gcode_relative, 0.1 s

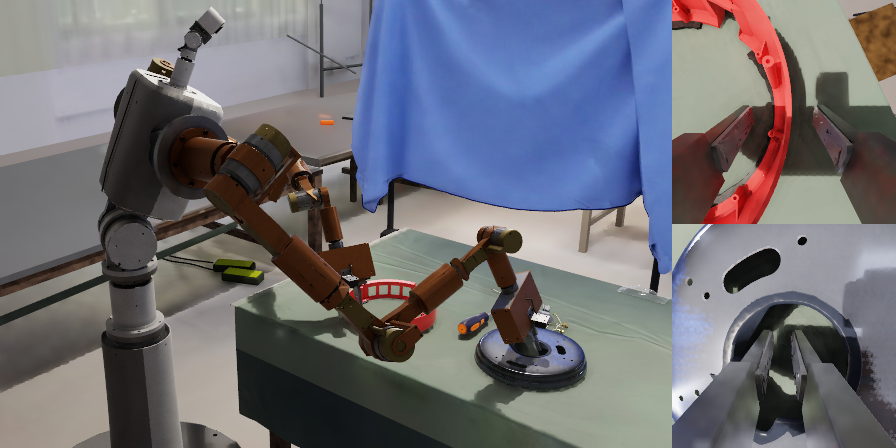R 789 -495 33, 37 -20 -91, -77 -62 -17, 12. L 495 -169 36, 4 -47 -88, -100 -8 0, 44. Base. Head -17 48. Camera -224 -1735 884, 37 86 -34, 92 -40 0

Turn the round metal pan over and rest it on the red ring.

T1 G91 G1 X-0.4 Y0.1 Z-1.6 A0.0 B0.0 C0.0 S51.6
T2 G91 G1 X0.0 Y0.0 Z0.0 A0.0 B0.0 C0.0 S44.3
